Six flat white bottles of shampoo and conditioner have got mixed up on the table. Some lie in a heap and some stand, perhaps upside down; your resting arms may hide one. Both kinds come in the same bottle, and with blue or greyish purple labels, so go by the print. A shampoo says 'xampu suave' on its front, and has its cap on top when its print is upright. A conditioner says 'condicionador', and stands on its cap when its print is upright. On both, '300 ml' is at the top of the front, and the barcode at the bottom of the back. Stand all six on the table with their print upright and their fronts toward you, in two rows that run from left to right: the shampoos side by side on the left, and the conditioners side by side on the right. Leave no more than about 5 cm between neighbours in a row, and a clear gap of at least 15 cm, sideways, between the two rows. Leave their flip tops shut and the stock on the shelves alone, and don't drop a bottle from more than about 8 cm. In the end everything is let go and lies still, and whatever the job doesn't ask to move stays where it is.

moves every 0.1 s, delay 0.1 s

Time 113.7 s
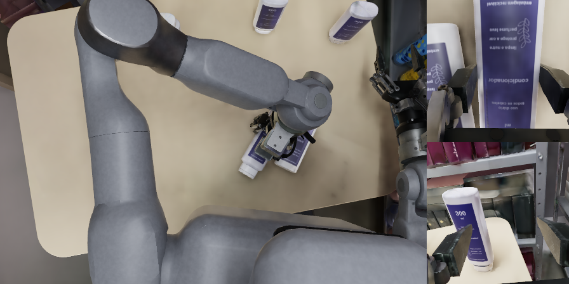C586 R602716316494524597600504505073e606718154 L537759269490598485416500554058e465648303

L505467505500503496490
L509459510499506492490
L515460518500508484490
L520464522500509478490
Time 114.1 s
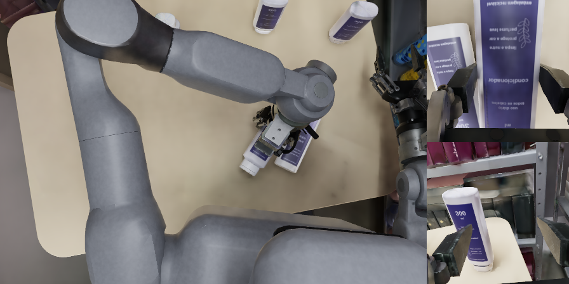C586 R602716316494524597600504505073e606718154 L539746271498599485420507559058e458643302

L517472521503507476490
L517477520506505475490
L514483513507504477490
L513485513509502478490e455521475
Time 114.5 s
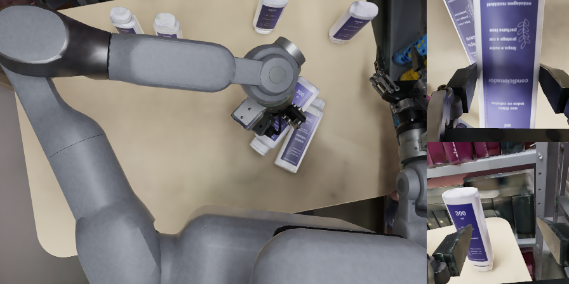C586 R602716316494524597600504505073e606718154 L545737281526596489431526567058e438646296

L511488512509502479490e459517473
L508489513510502480490
L506491515511501482490
L506492516512501482490
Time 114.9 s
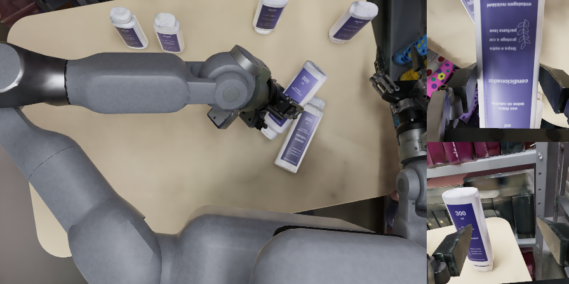C586 R602716316494524597600504505073e606718154 L551732290557582504444535575058e419655283

L506493517514500483490e475510474
L504494518515499484490e479509476
L504496517517498485490
L503499518518495486490
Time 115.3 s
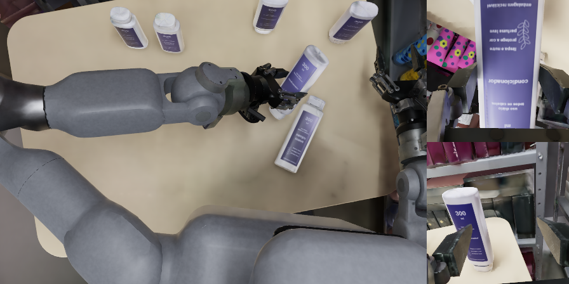C586 R602716316494524597600504505073e606718154 L553728298573566519452530582058e410660274

L505500516519493487490
L505500517519492488490
L507502516518490490490
L507503518518487491490
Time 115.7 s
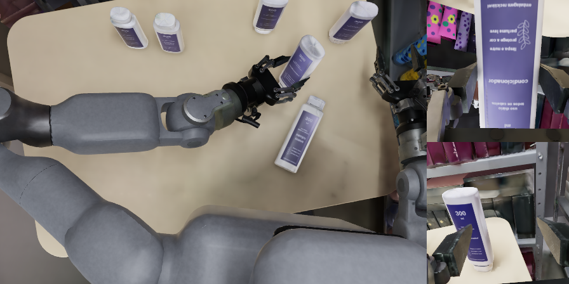C586 R602716316494524597600504505073e606718154 L555727309580538546446512584058e409671270

L510502518516485492490e526546507
L510504520515483494490e534551507
L511501523513480495490
L511500525510478496490
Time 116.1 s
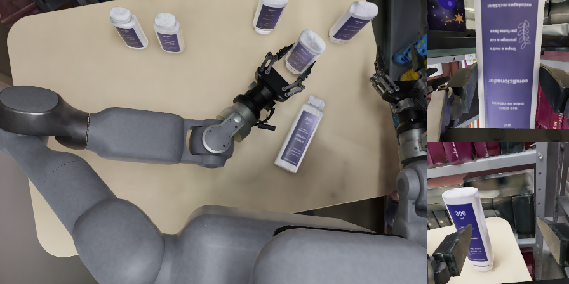C586 R602716316494524597600504505073e606718154 L557727318568516571428498570058e420688273

L511498526506478497490
L509497528503477498490
L508496528500478499490e550541491
L507497527498480500490e547539484
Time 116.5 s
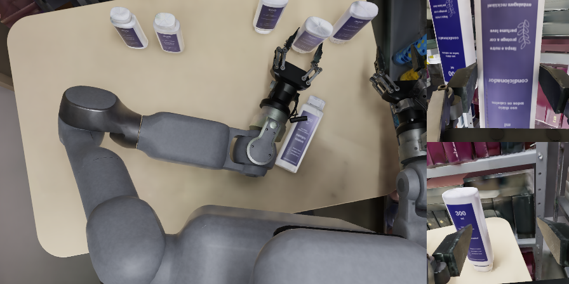C586 R602716316494524597600504505073e606718154 L561727329542509590410495543058e441706275

L502498526495482499490
L501498525494484499490
L500501520496488499490e529523481
L501507514497492500490e522525474
